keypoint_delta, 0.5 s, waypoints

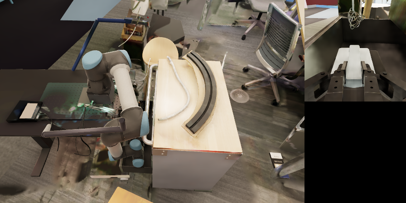R -107 1363 762, -4 30 95, 100 0 4, 21. Camera 1631, 0 78 63, 100 0 0

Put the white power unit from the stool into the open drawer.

R499505506521501500480501498
